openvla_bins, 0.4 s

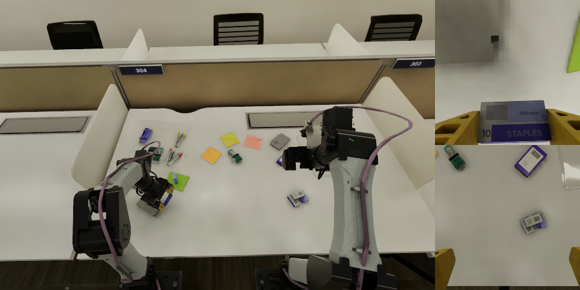R 267 53 656, -1 21 98, 100 -1 1, 94. L -204 214 847, 33 59 73, 44 -79 44, 49. Camera 858, -2 -62 -78

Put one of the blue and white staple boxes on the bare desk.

128 128 128 128 128 128 255 170 124 129 165 122 170 21
